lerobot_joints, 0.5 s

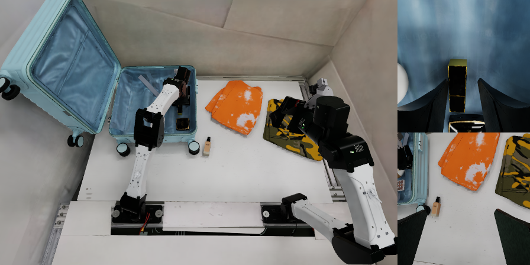R joints 17 54 79 -53 6 23, 252 -235 353, 87 16 -46, 1 -95 -31, 95. L joints -18 143 130 -49 -9 -16, 543 150 45, 48 2 -88, 1 -100 -1, 42. Camera -168 52 955, 51 1 -86, 0 -100 0
{"right_j1.pos": 16.7, "right_j2.pos": 53.6, "right_j3.pos": 79.4, "right_j4.pos": -53.1, "right_j5.pos": 5.8, "right_j6.pos": 23.4, "right_grip.pos": 99, "left_j1.pos": -18.3, "left_j2.pos": 143.5, "left_j3.pos": 129.9, "left_j4.pos": -49.2, "left_j5.pos": -9.0, "left_j6.pos": -16.5, "left_grip.pos": 44}

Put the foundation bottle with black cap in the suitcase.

{"right_j1.pos": 16.7, "right_j2.pos": 53.6, "right_j3.pos": 79.4, "right_j4.pos": -53.1, "right_j5.pos": 5.8, "right_j6.pos": 23.4, "right_grip.pos": 99, "left_j1.pos": -19.4, "left_j2.pos": 135.5, "left_j3.pos": 132.7, "left_j4.pos": -56.5, "left_j5.pos": -9.7, "left_j6.pos": -17.2, "left_grip.pos": 44}
